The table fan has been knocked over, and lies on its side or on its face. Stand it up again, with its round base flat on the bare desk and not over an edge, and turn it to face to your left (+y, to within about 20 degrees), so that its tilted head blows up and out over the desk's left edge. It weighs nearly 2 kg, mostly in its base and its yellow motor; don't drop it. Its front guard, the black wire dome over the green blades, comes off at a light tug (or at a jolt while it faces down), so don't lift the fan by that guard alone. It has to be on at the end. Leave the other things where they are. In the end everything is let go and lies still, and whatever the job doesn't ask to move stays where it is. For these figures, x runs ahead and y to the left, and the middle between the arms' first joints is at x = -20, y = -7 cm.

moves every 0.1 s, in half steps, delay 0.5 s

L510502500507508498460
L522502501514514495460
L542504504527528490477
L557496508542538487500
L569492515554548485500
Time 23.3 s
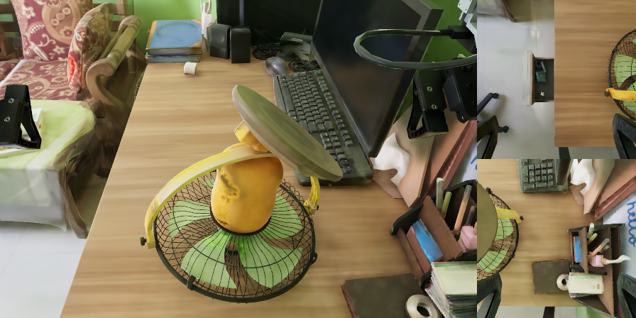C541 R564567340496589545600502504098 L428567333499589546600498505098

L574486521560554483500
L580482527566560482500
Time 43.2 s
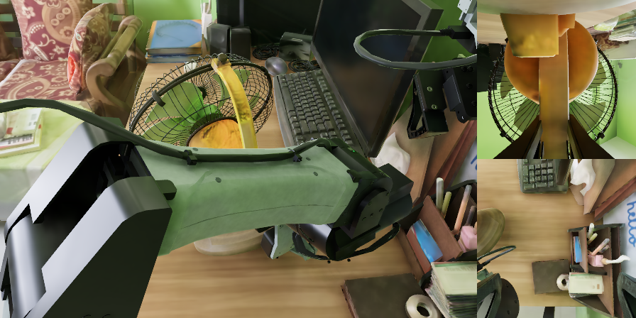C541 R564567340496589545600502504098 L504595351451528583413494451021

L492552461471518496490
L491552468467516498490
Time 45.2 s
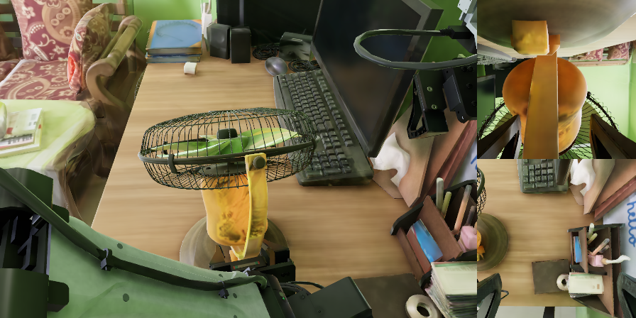C541 R564567340496589545600502504098 L499614331476533591403497476059

L505504496
L506500499
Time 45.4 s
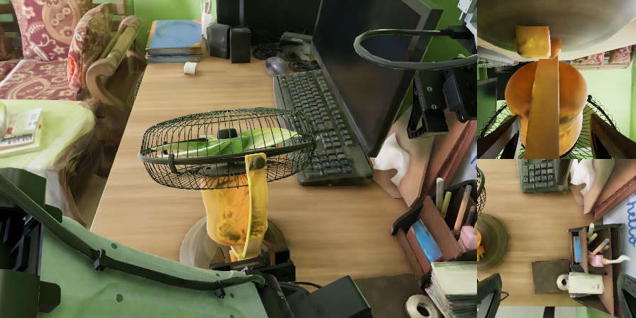C541 R564567340496589545600502504098 L499614330477536591403497477059

L504496501
L503496502
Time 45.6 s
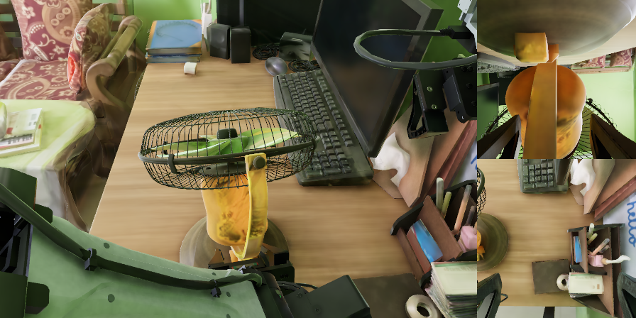C541 R564567340496589545600502504098 L500615330478539590402495479059

L503496502
L503496502
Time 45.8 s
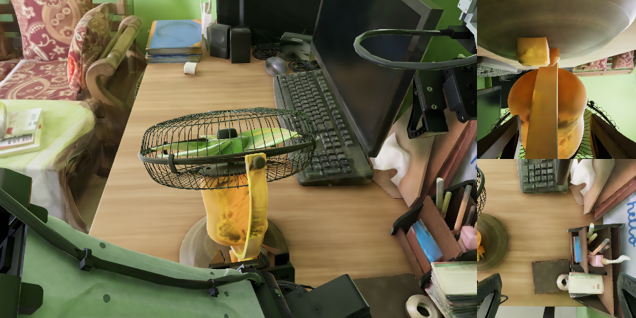C541 R564567340496589545600502504098 L500616329479541589402494479059

L502496501
hold
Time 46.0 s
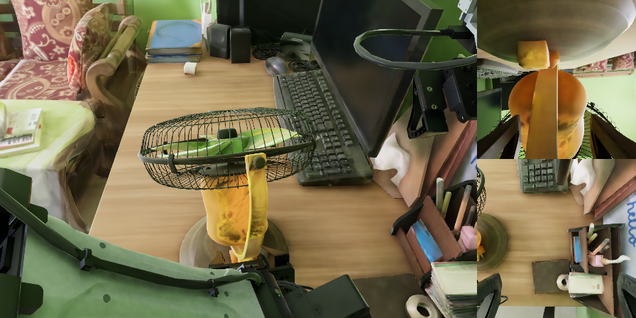C541 R564567340496589545600502504098 L500616329479541589402494479059

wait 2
L501496488
L505494476
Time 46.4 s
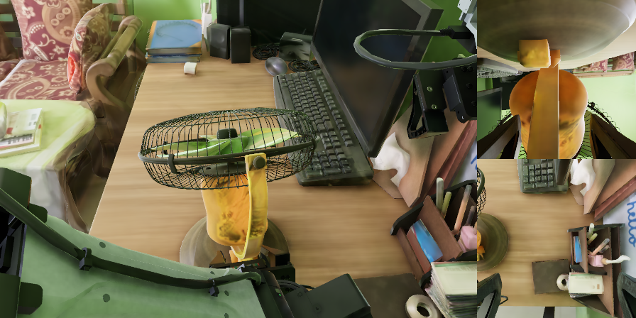C541 R564567340496589545600502504098 L500616329479541589402495479059

L511488453
L508486436
L498490426492492484495
L485498424483486470495
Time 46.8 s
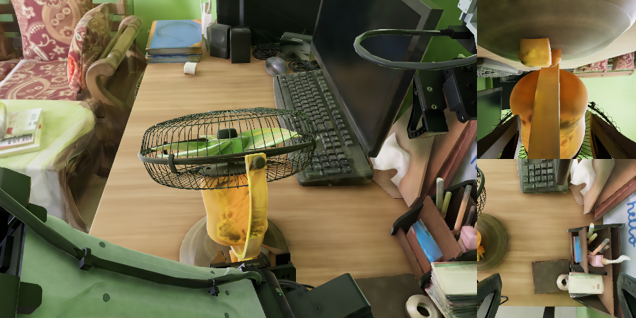C541 R564567340496589545600502504098 L500615329479541589402495480059

L473502440472482454490
L472500451465478441493
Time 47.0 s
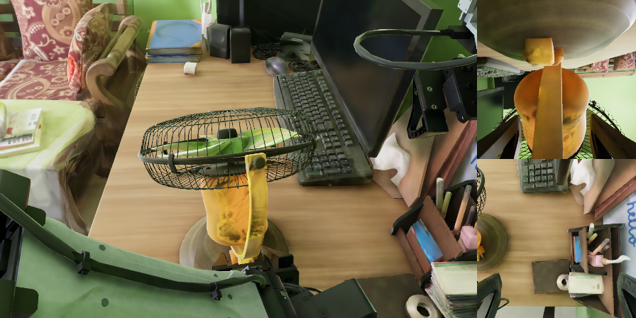C541 R564567340496589545600502504098 L502614326481541589402496481059

L472500467462478434491
L472512474459480434494
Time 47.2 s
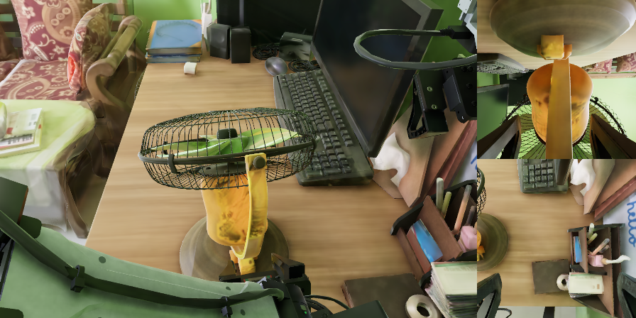C541 R564567340496589545600502504098 L506612320484542589401500483058

L475524484457482435490
L484524488456482432493
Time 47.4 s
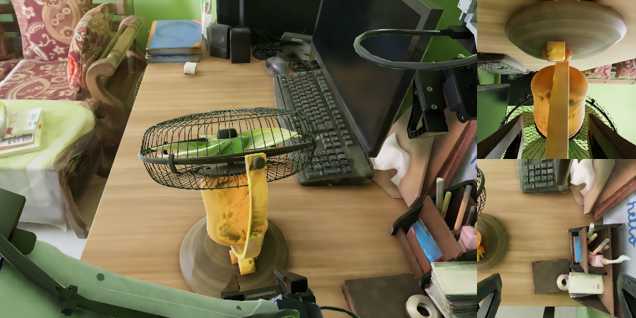C541 R564567340496589545600502504098 L505611315486548587402508480052

L494520491459484429500
L502518494460488427500
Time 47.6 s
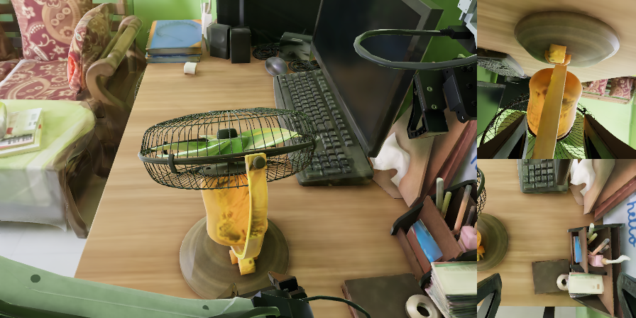C541 R564567340496589545600502504098 L504608312493556583406525475046

L505518496459490424500
L510514497461490423500
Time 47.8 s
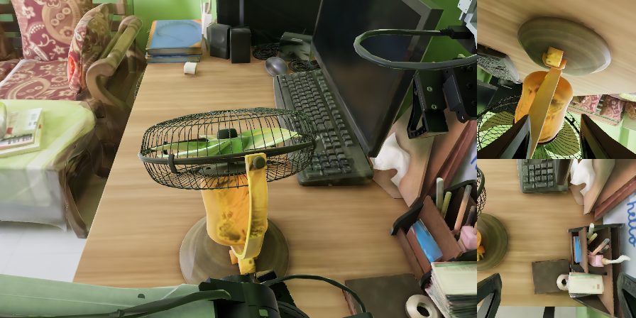C541 R564567340496589545600502504098 L500608312497564577412535467040

L514510498462492421500
L518506499463494420500
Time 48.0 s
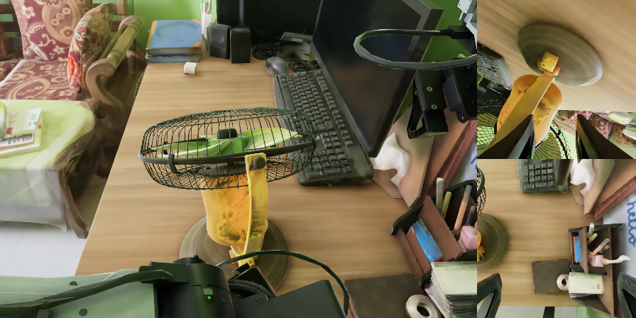C541 R564567340496589545600502504098 L497608312505571571421546459036

L520502500464494418500
L523496500465496416500
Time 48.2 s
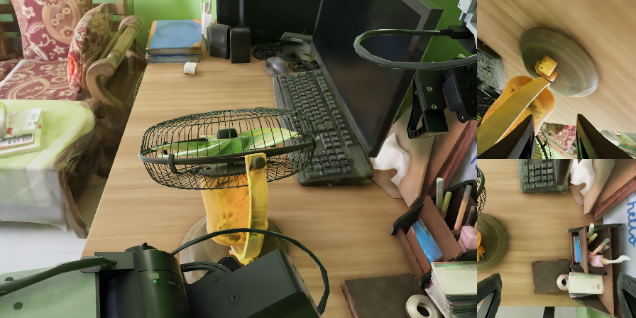C541 R564567340496589545600502504098 L495609312512574566429553453036

L524492501465498416500
L526486502467500415500
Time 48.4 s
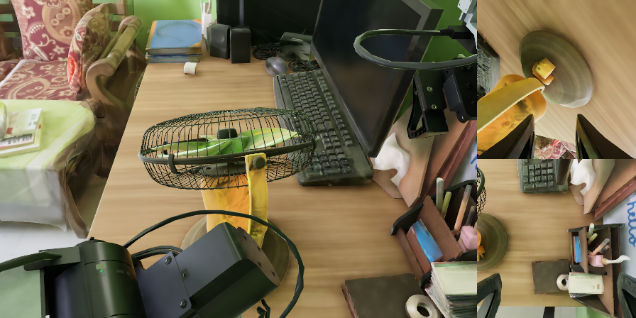C541 R564567340496589545600502504098 L493610313525577559445562443036

L526482502468502413500
L527476500469502412500
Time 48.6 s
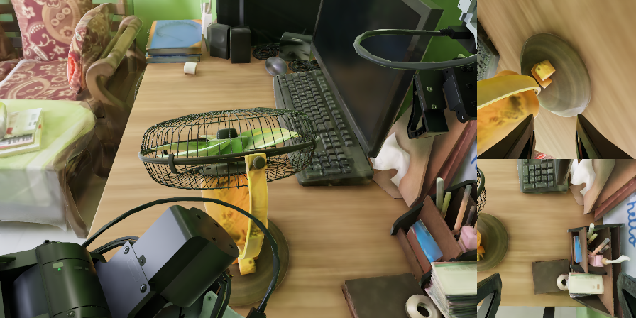C541 R564567340496589545600502504098 L491610314532576556456565438036

L527468500467504410500
L526460502469506412500
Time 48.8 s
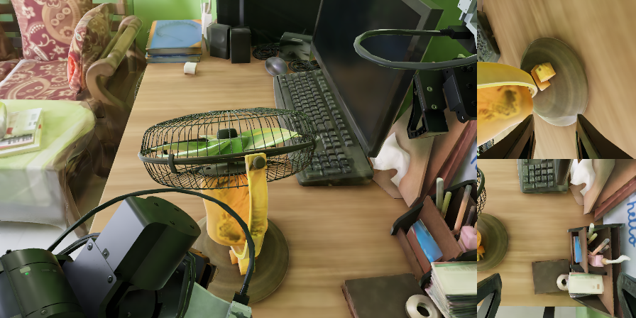C541 R564567340496589545600502504098 L489611315545573552475566429036

L528454503471512418500
L529454502473516427500
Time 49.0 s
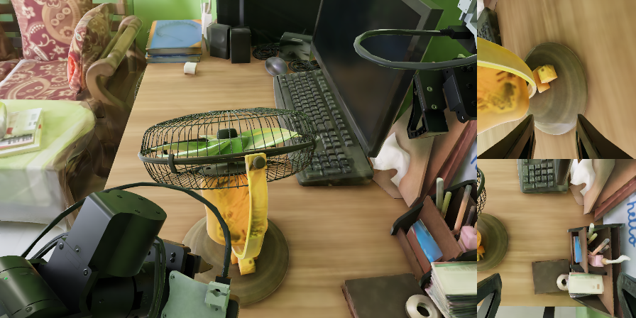C541 R564567340496589545600502504098 L488612316556567548491563423036

L533456500477520440500
L534460498482520451500
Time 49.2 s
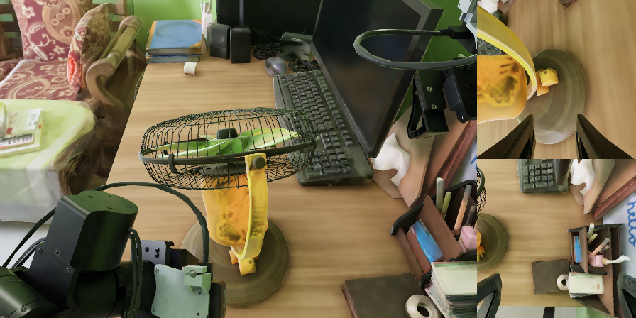C541 R564567340496589545600502504098 L488613317563562546503558419036

L528468493491518466500
L519472492498514476500
